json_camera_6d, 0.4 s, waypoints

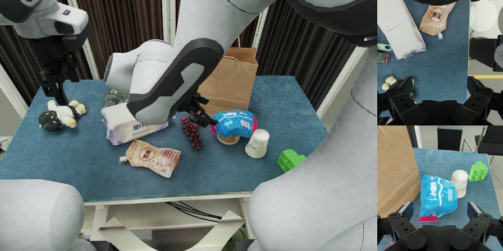R 67 -43 740, 76 26 59, 25 73 -64, 85. L -292 -86 589, -1 68 73, 3 73 -68, 85. Camera 692, 2 -67 -75
{"right": {"position": [0.067, -0.043, 0.740], "rotation": [0.602, -0.632, -0.487, 0.247, 0.728, -0.639], "gripper": 0.085}, "left": {"position": [-0.292, -0.086, 0.589], "rotation": [0.999, -0.013, 0.031, 0.031, 0.729, -0.684], "gripper": 0.085}}

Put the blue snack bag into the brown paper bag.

{"right": {"position": [0.060, -0.037, 0.756], "rotation": [0.528, -0.665, -0.529, 0.276, 0.723, -0.633], "gripper": 0.085}, "left": {"position": [-0.292, -0.086, 0.589], "rotation": [0.999, -0.013, 0.031, 0.031, 0.729, -0.684], "gripper": 0.085}}
